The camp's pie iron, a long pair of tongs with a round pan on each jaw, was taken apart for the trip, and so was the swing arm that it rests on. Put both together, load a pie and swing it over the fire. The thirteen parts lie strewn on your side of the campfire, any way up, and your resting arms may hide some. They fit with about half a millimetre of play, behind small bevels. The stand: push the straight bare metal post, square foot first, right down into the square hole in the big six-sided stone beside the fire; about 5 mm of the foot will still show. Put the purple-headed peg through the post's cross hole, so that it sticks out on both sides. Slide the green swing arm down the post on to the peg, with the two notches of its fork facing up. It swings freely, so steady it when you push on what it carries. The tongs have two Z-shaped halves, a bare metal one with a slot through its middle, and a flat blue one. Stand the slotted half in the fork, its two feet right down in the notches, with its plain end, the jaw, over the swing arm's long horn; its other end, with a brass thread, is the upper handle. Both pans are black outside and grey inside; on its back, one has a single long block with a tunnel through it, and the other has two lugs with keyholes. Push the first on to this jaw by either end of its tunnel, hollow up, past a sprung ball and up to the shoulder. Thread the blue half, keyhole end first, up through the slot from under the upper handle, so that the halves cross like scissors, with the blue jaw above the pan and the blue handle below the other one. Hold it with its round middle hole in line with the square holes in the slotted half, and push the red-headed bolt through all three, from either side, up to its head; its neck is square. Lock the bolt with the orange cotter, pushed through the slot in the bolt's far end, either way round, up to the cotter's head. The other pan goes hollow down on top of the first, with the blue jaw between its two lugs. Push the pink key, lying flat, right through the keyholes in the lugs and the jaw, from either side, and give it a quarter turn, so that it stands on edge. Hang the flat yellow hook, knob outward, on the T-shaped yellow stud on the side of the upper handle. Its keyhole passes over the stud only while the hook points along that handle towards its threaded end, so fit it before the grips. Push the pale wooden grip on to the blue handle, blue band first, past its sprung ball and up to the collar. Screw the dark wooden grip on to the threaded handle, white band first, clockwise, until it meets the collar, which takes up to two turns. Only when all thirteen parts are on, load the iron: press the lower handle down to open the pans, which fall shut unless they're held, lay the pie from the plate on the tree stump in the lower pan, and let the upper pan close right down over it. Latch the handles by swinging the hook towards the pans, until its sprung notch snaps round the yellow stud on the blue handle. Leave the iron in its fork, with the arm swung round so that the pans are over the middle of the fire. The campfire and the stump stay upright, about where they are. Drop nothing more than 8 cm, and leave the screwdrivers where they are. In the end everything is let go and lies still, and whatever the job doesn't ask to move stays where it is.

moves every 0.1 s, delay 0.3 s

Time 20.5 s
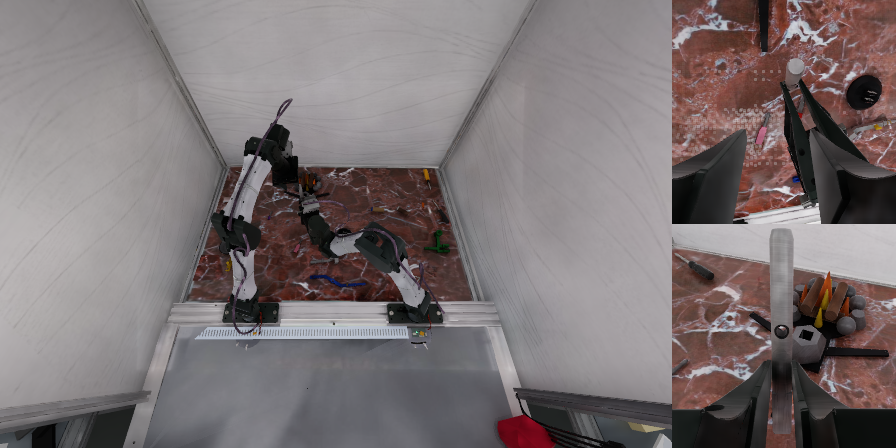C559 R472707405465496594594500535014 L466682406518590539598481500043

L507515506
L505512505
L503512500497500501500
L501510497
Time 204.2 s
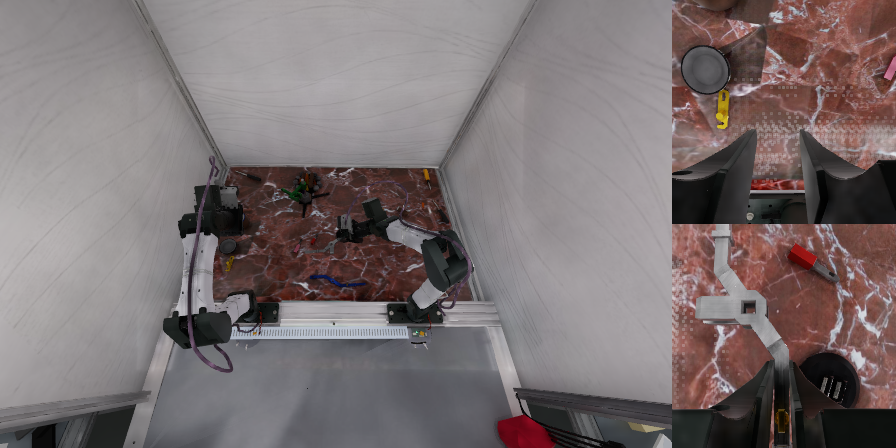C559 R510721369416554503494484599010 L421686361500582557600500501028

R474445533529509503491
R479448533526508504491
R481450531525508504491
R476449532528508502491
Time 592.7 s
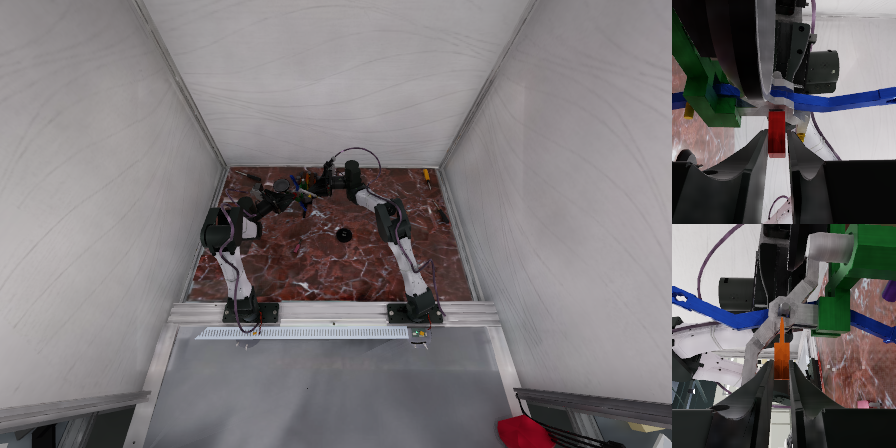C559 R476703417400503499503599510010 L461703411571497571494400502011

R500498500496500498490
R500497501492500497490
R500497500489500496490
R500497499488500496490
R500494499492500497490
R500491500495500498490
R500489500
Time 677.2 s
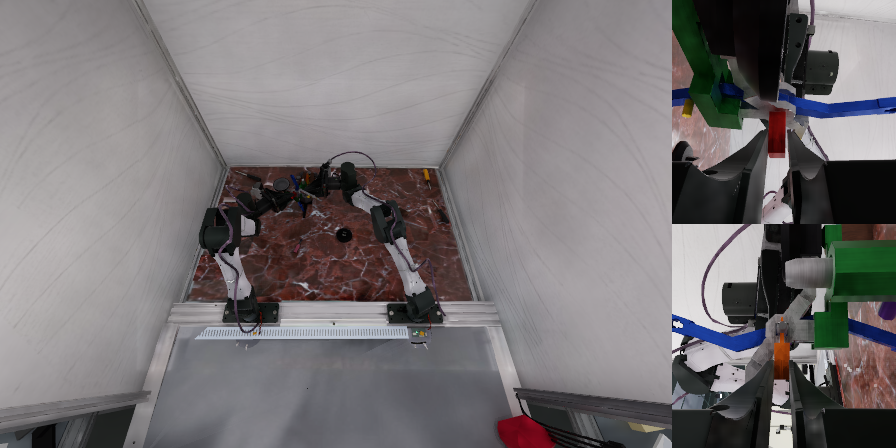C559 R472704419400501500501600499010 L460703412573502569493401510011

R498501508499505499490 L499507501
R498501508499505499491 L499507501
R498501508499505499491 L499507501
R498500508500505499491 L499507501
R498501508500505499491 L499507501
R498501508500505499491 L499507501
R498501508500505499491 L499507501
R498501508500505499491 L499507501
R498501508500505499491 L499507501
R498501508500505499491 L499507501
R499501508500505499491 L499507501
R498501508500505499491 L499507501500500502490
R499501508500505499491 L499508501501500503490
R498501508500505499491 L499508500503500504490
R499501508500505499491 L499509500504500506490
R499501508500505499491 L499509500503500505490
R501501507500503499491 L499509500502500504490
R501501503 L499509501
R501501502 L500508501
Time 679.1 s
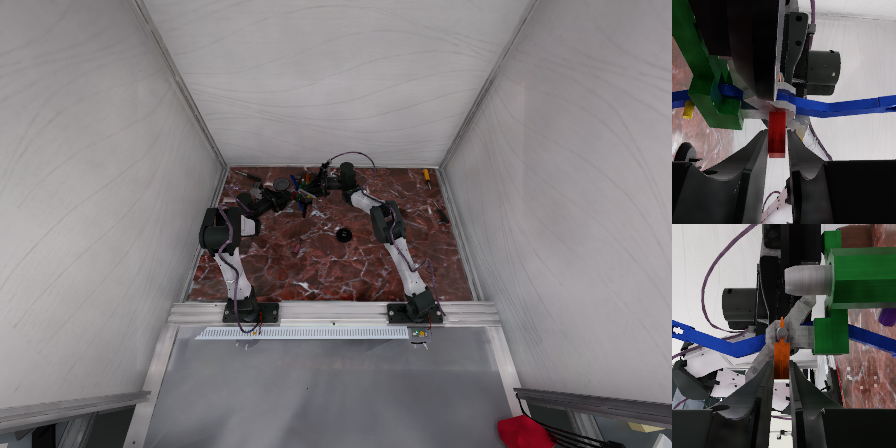C559 R471704419400501502501600498010 L460703412573502569495400508011

R501501502 L500508501
R501501502 L500508501
R501500502 L500509500
R501500502 L500509500
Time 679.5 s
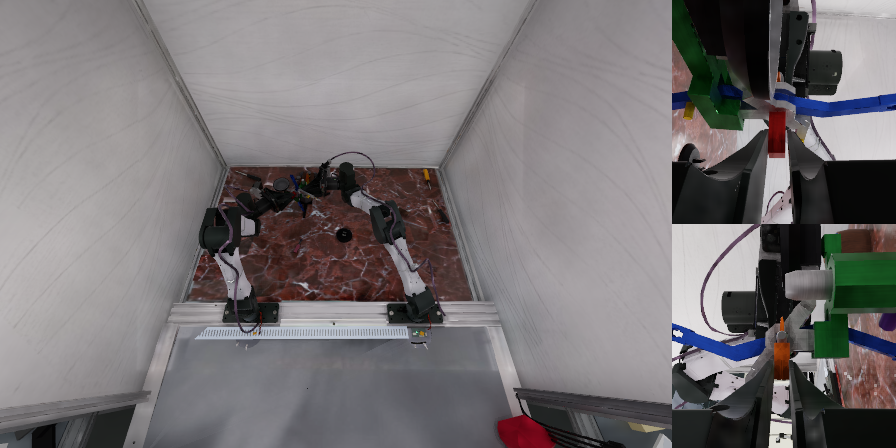C559 R470704420400502503502600499010 L460703412573502569496400507011

R501501502 L500508500
R501500502 L500509501
R501501502 L500509501
R501500502 L500508501
R501500496500498500516 L499504501501499502490
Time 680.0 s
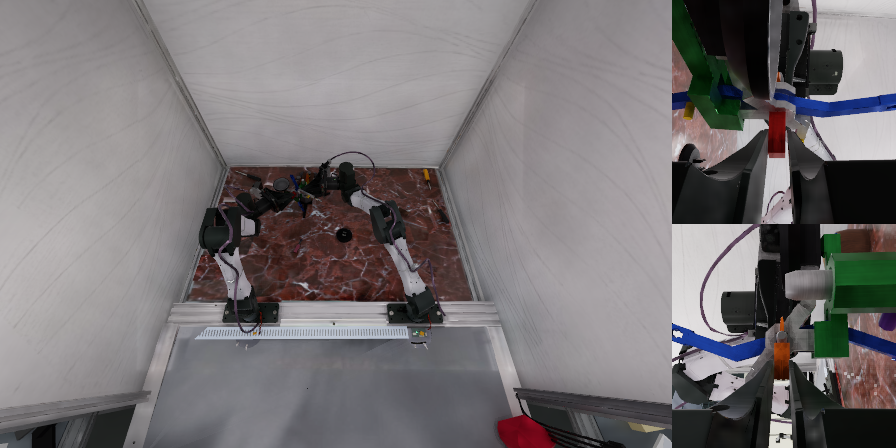C559 R470704420400502503502600499010 L460703412573502569496400507011

R501500492499495500516 L499501502502499502490
R500500488499493500514 L500499502503499502490
R501499478499487501500 L499497502504499501490
R501498476500486501500 L499494503505499501490
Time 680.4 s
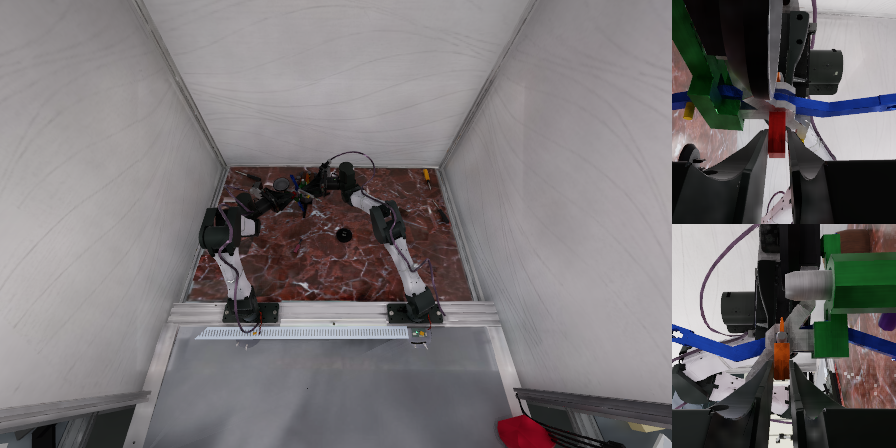C559 R470704421400502505502600499017 L460703412573502569496400507011

R502498477500486501500 L499492503506499501490
R503498477500486501500 L499489504507499501490
R503498478500486501500 L499487504508499501490
R502498477500486501500 L499487504507499501490
R502498477500486501500 L499487504507499501490
R503498479500487501500 L499487504507499501490
R503499481500489501500 L499487504507499501490
R503499485500490501500 L499487504507499501490
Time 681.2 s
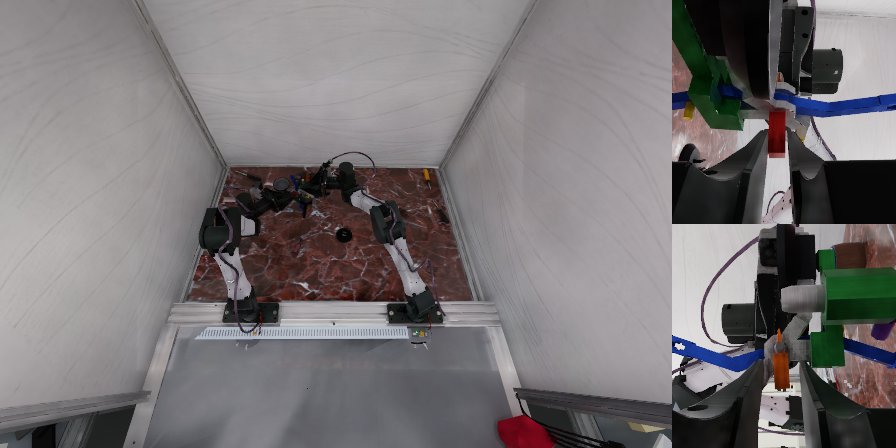C559 R470704421400503506503600498025 L460703412573502569496400507011

R502499487500492501500 L499487504508499501490
R502499491500494501500 L499487504507499501490
R501500492500495501500 L499487504507499501490
R500500494500497500500 L499487504507499501490
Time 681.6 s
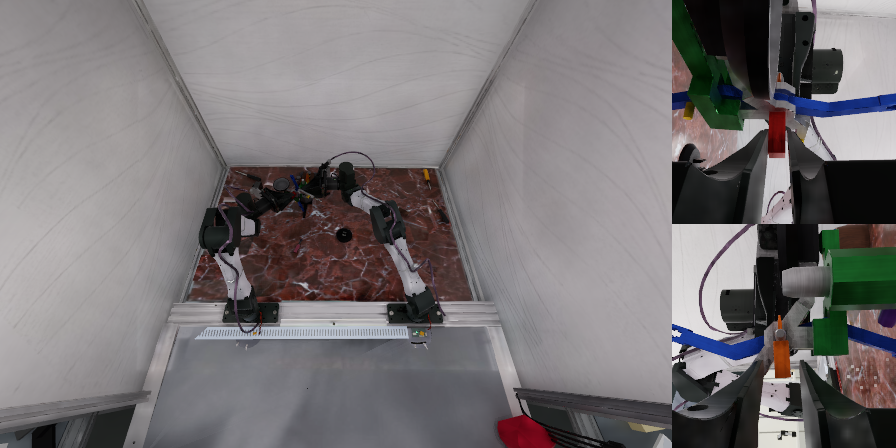C559 R470704419400503501502600498025 L460703412573502569496400507011

R499501497 L499487504507499501490
R498502500 L499488504507499501490
R498502502 L499488504507499501490
R498502502 L499488504506499501490
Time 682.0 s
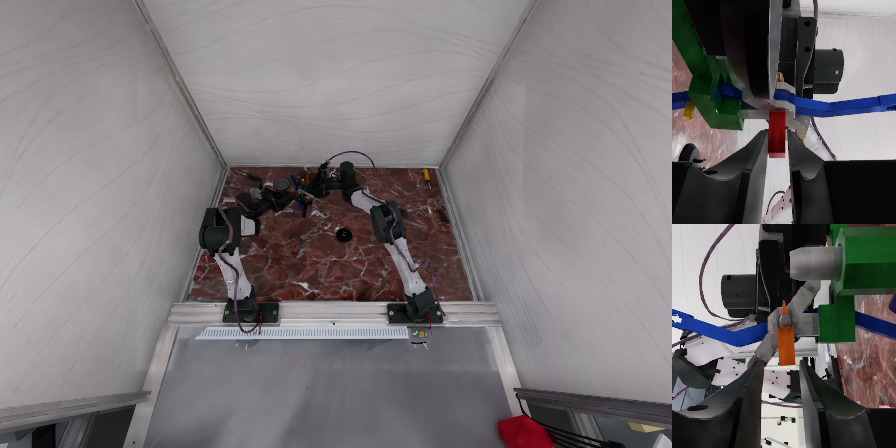C559 R471703417400501496502600498025 L460703412573502569496400507011

R498502501 L499489503506499500516
R498502501 L499489503505499500516
R499502501 L499489503505499500515
R499502501 L502493498503502500500
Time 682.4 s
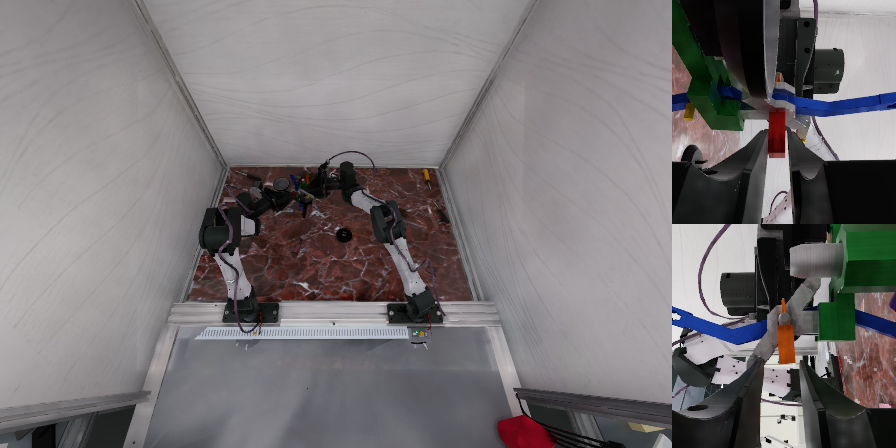C559 R471703417400501495502600498025 L460703413573501569497400505011

R499502500 L504497496
R499502500 L504497496
L504497496
L503497496
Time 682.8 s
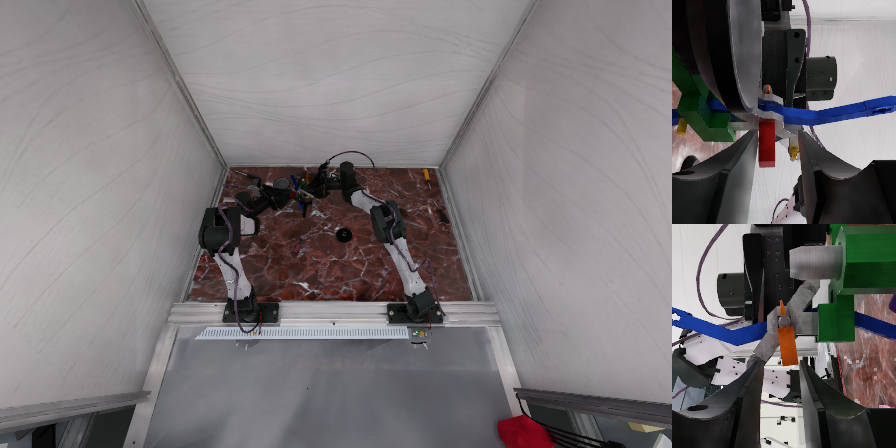C559 R471703417400502496502600498025 L459701414571499571497400502027

L503497496
L503498497
L503498497
L503498497
L502498497
L502498498
L502498498
L502498498
L502498498
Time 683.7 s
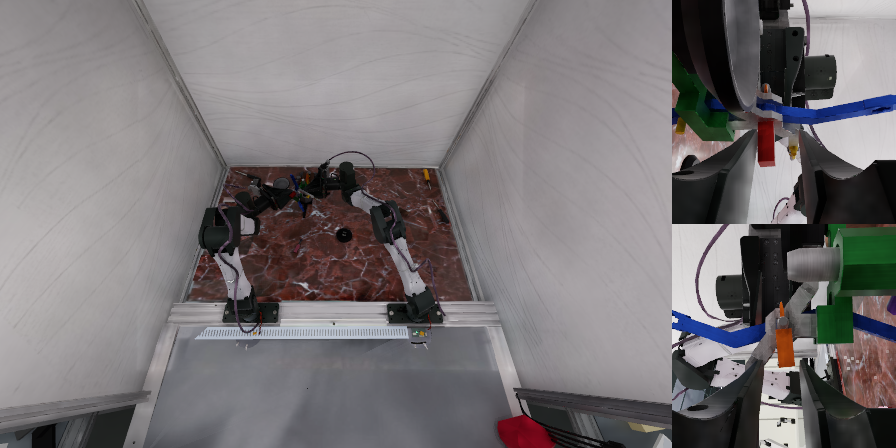C559 R471704417400502496502600498025 L459701414571499571497400501027

L502498498
L502498498
L502498498
R510502501501502500500 L494498486
R521503502501504500500 L486497474502501500500
R533503502501503500500 L485497465502500503500
R542497505504503501500 L484496464501497506500
R551489507506503501500 L493493475501494509529
R556484506507504500500 L502499485501492511529
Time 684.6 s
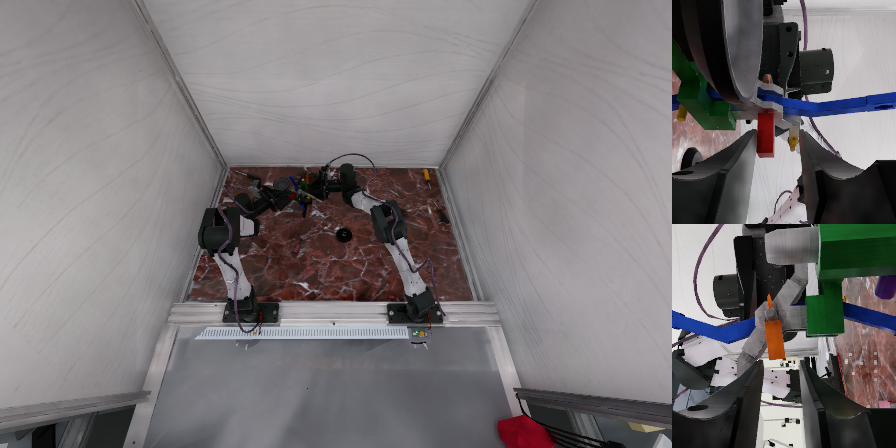C559 R473708414400505497505600493025 L458702409574498568497400500027

R551483502507503500500 L505511493497491511521
R545484497508503497500 L511522494494490513500
R541489494507504493500 L515526493494488516500
R538493488507504489500 L519528491496486521500
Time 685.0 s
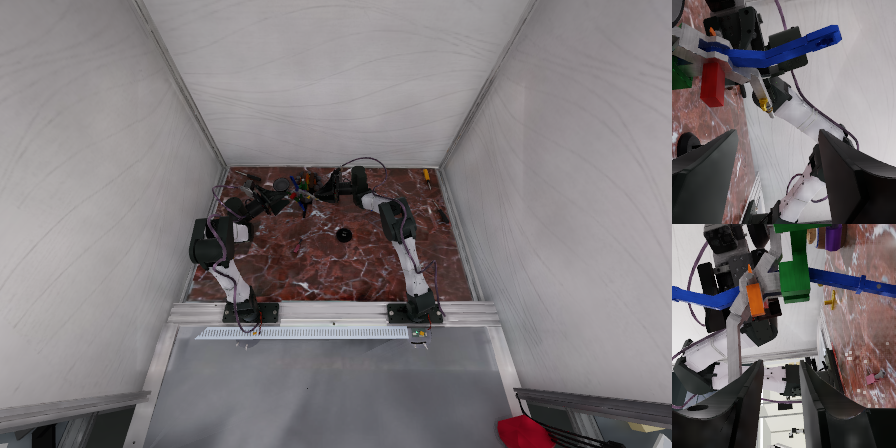C559 R486708416400507503507599492025 L457692402574494567504401487055

R536494485507503487500 L521530491498485525500
R537496485507504486500 L520538492499484527500
R538500484506504484500 L518547493498483529500
R542504481505505482500 L516554494497481530500
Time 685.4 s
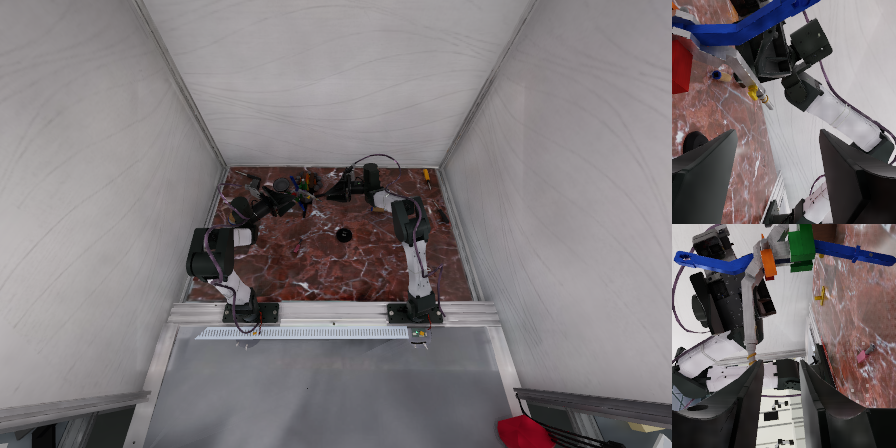C559 R497704413401514507513599497025 L466690397573498568516403480056

R545505479504505480500 L513554494498481531500
R535506484503504485500 L502548498497482526500
R536505483503504484500 L498546498497483525500
R537506481503504483500 L496545498498483525500
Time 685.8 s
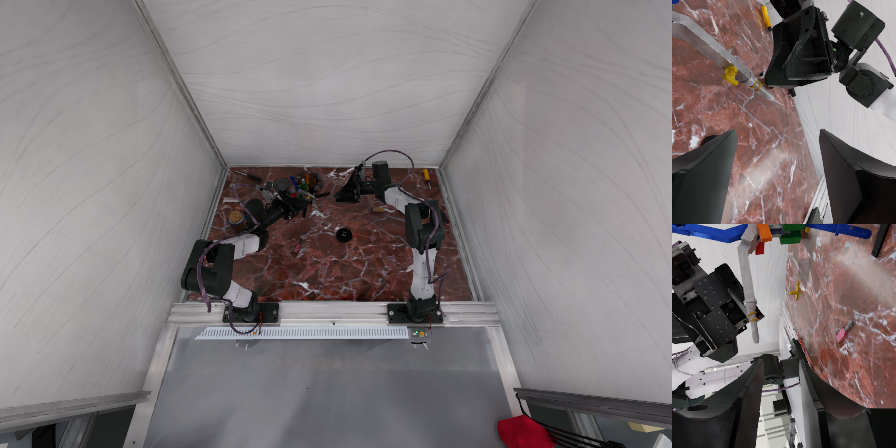C559 R507700407405527513528596504025 L478692393570505572536411471056

R537507481502504484500 L497544496497484524500
R541502481503505483500 L504540495499485526500
R543500481504505483500 L504536499500484526500
R538503482503504484500 L501533502501484525500
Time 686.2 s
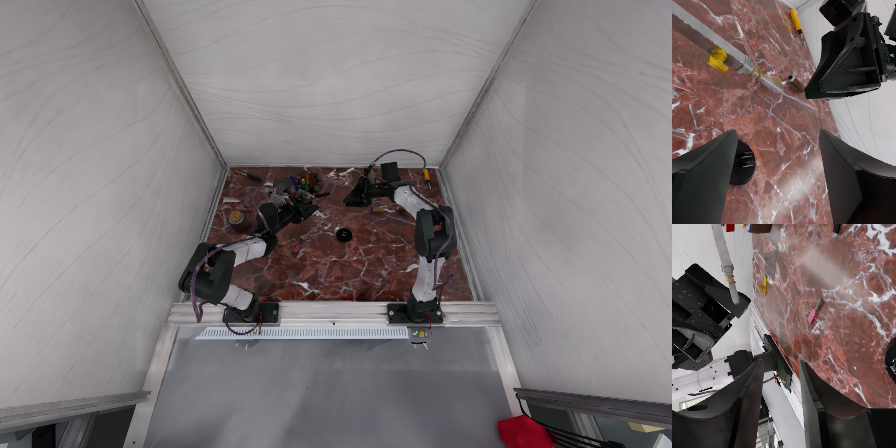C559 R516700400411542518543590507025 L485695391563511577552421468056

R540503480503505483500 L502532501502484526500
R541503480503505482500 L502531502503483527500
R538505481502505483500 L499533503501484527500
R541502482503505483500 L501538500501484528500
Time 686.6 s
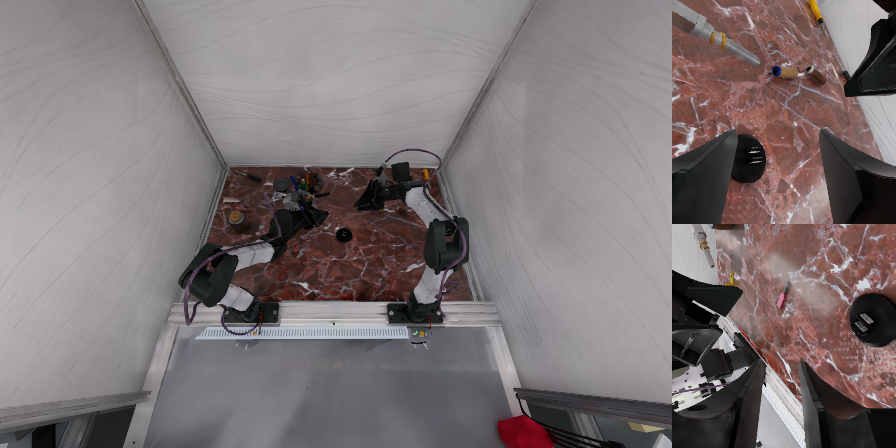C559 R527697394419554525557581510025 L494698387559514579564431465056

R542503481503506482500 L499539500501483530500
R539504483501505484500 L496538501501483528500
R541503482502506483500 L498537499502484530500
R542502482502506482500 L498535499503484530500
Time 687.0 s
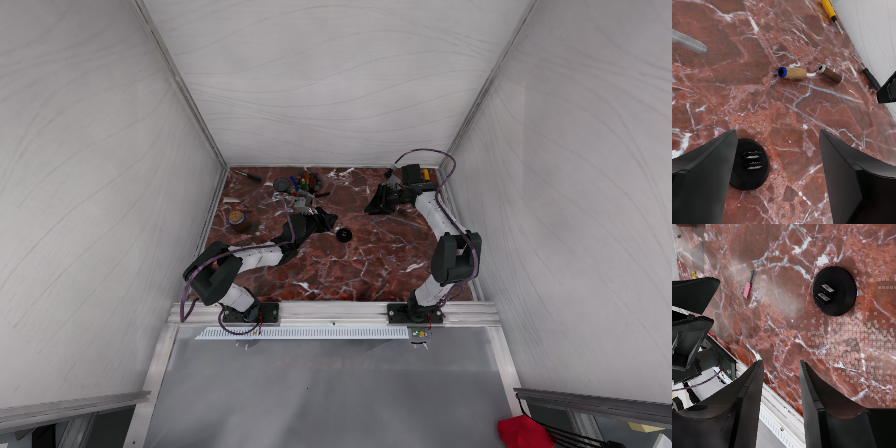C559 R537695387431565531571570512025 L501699384553515583574444463056

R538504483501506483500 L495534500503484529500
R540502482502506483500 L497536498503484530500
R542502482502506482500 L497536496504484532500
R539504484501506484500 L495534498504484530500
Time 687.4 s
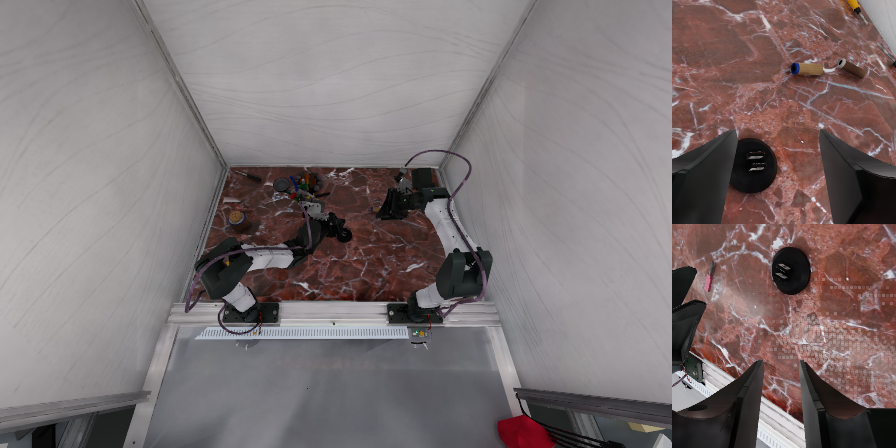C559 R548694380444574538582556512025 L509702382546517587583458464056

R541503483501506483500 L496535499504485529500
R542502483502506482500 L495535503505485527500
R539503485501506484500 L493533505505485524500
R540501483502506483500 L487535509503487521500
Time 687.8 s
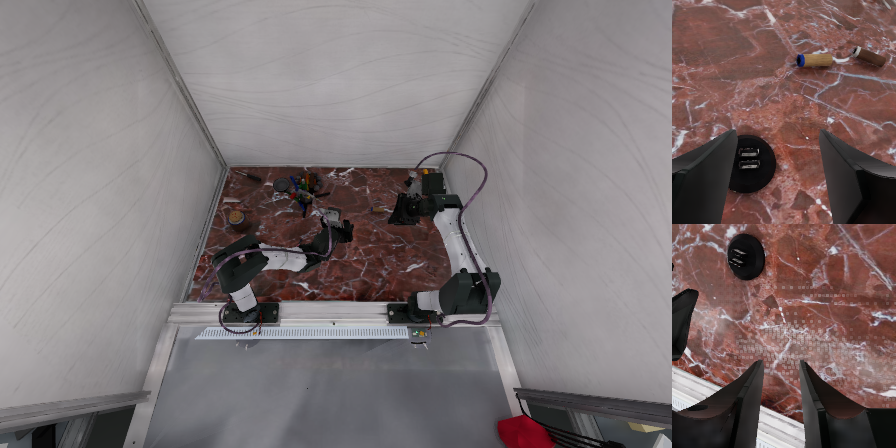C559 R559692373459579545591541510025 L517706379540518590590474465056

R539501484502506483500 L481536510501489519500
R538502485501506484500 L478534512499491517500
R534499489501506486500 L478529510499491515500
R530498494501505488500 L477523509498491513500
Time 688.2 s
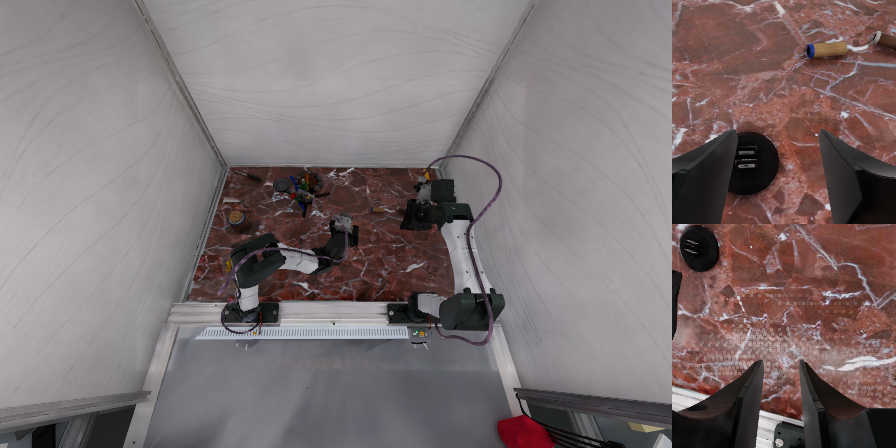C559 R569690367475582551597525508025 L521712379533518593594487468056

R525499497501505490500 L478519507499491512500
R521499499501504492500 L479518506498492512500
R517500501500504494500 L479518506498492512500
R515500502500504496500 L478519506498492512500
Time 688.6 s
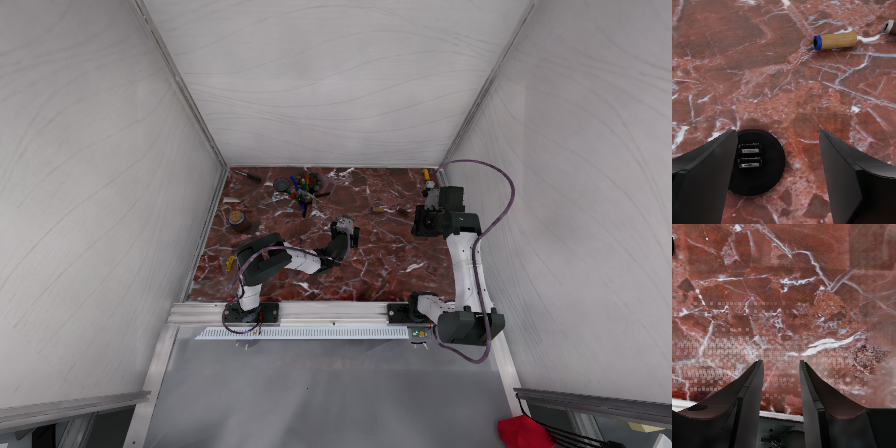C559 R578688362488582555599511505025 L521715380532518593595491469056

R514501503499504496500 L479519505498492512500
R514501503499504496500 L482518503498493511500
R514501503499503496500 L487514500498495508500
R514501504499504497500 L492508499499497505500
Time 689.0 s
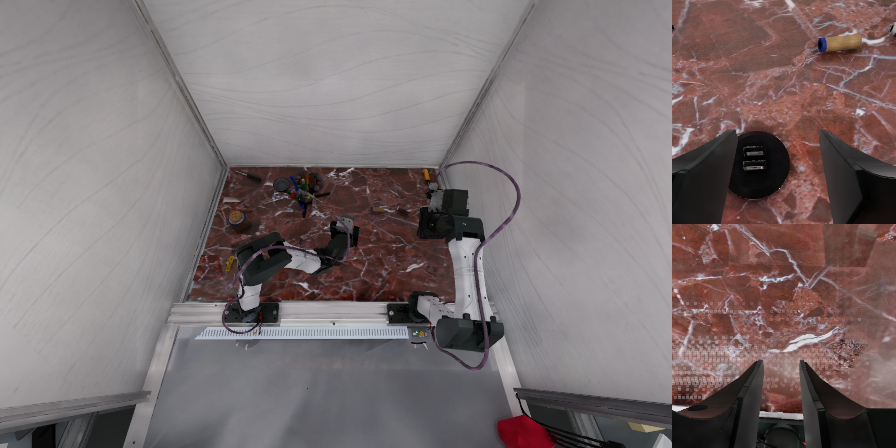C559 R582687360494582558600504504025 L520716381530518594595493471056

R512501505499504498500 L496503499
R508502506499503499500
R506502507
R505502507
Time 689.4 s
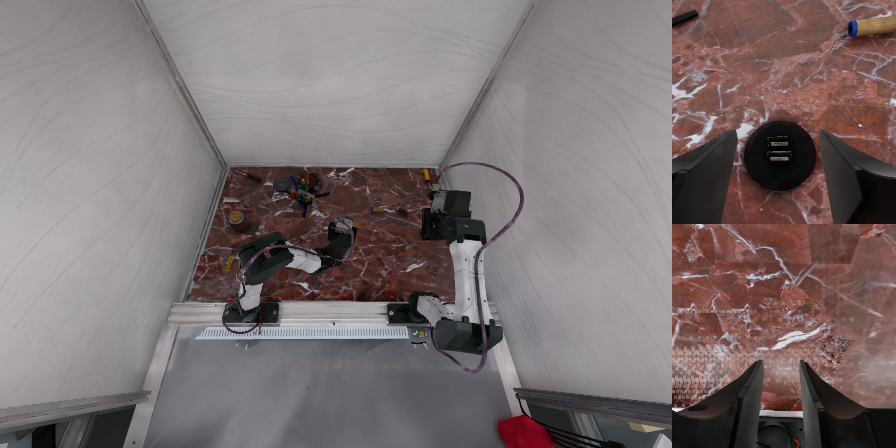C559 R585686359498581558600500503025 L516719382523522595597501476056

R505502507 L502500499
R505502507499503501500
R504502507
R502502507
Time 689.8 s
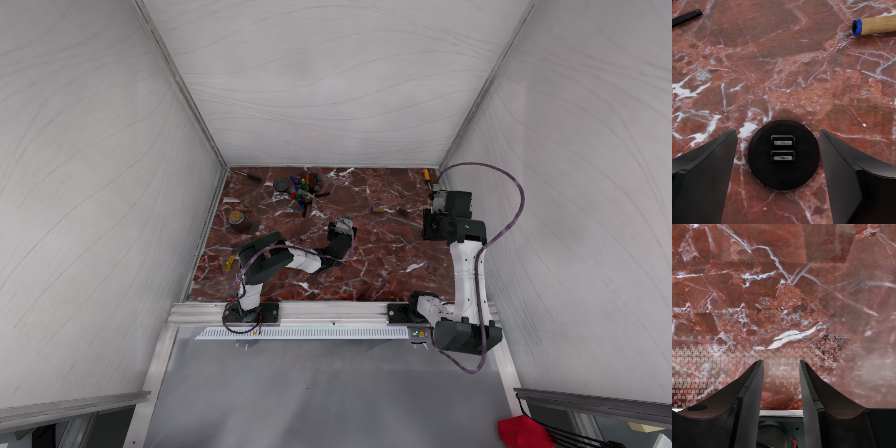C559 R585686358499581558600499503025 L516720382523522595597501477056

R501499506
R501497505
R501495504
R500495504
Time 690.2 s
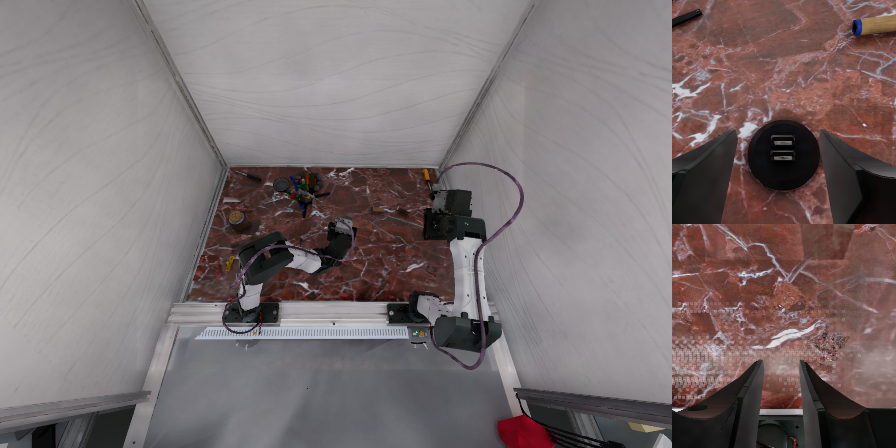C559 R586688359500583556600499501025 L516720382523522595597501477056

R500496503
R499496503
R499497502
R499498501
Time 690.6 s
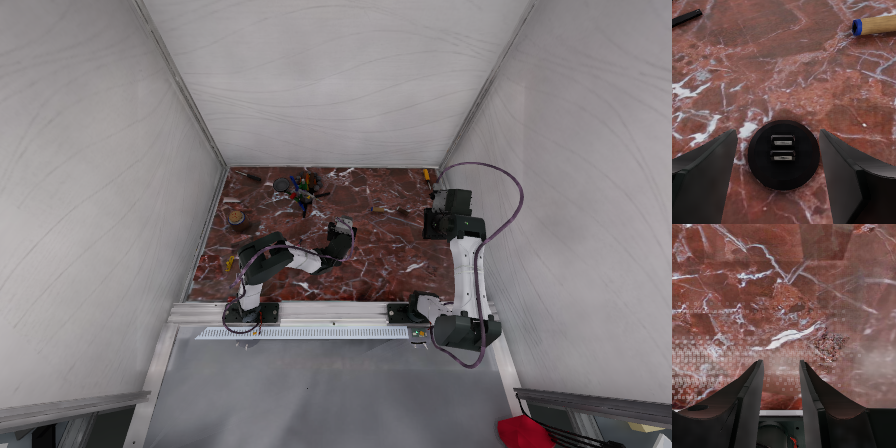C559 R586688360500583556600499500025 L516720382523522595597501477056

hold
hold
hold
L502504502
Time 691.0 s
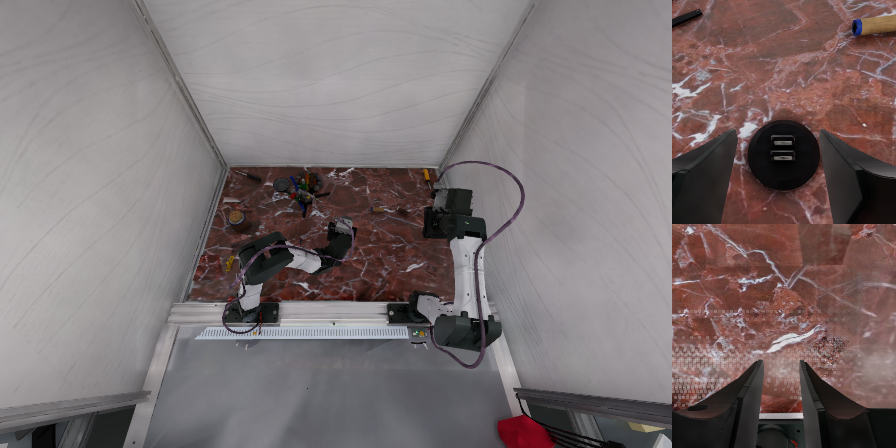C559 R586687360500582557600500500025 L516720382523522595597501477056

L503509505501502500500
L504516506499502499500
L504519507498501498500
L501513507498500497500
L501508509499499497500
L501504510500499497500
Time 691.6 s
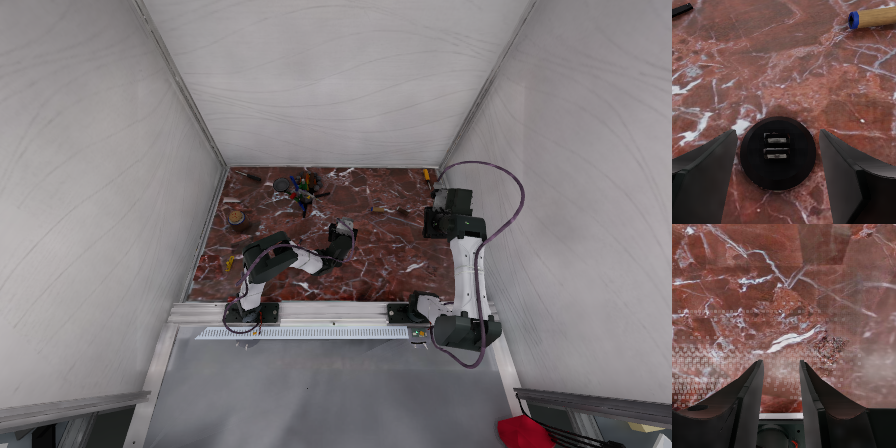C559 R586687360500582557600500500025 L517724382524523594597501475056

L502504510500499497500
L502504511500499497500
L503501510501499496500
L502500510501499496500
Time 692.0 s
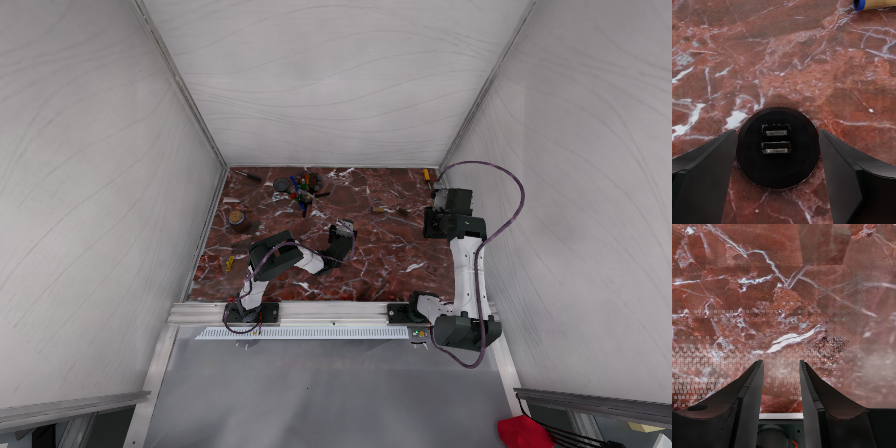C559 R586687360500582557600500500025 L517729383525525594597502474056

L502500509500499497500
L501501509
L501501509500499498500
L501500508
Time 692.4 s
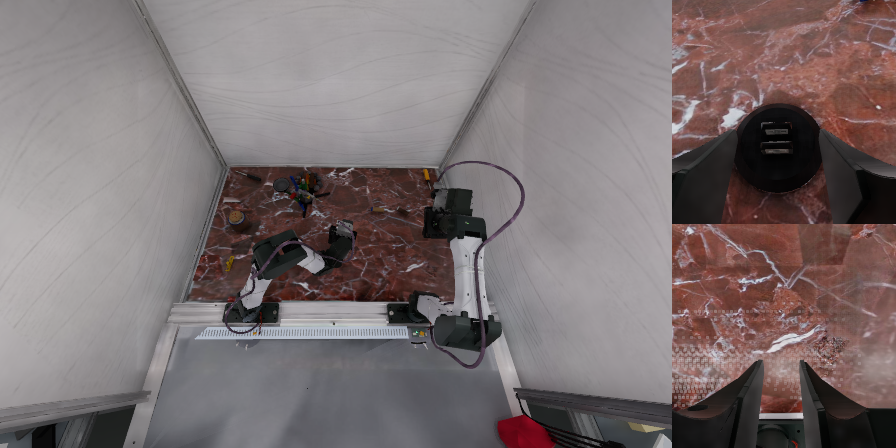C559 R586687360500582557600500500025 L517732384525526593597502474056

L501498507
L501496506
L500496506
L500496506
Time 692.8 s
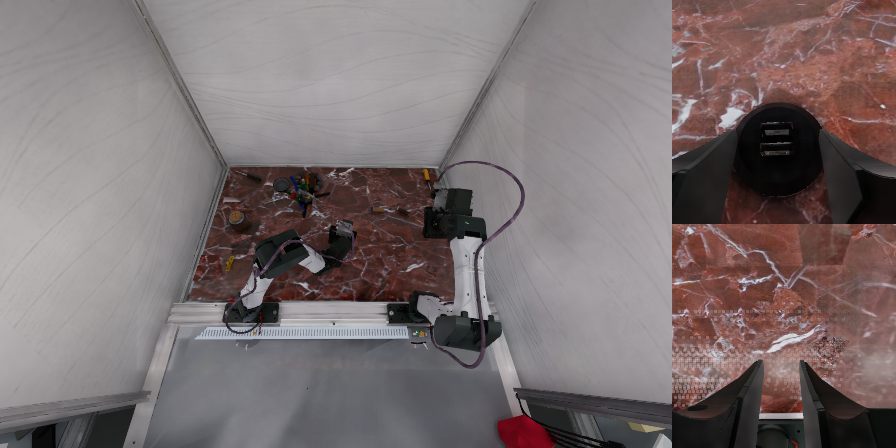C559 R586687360500582557600500500025 L517733384525526593596502474056

L500496506
L500496505
L501497504
hold
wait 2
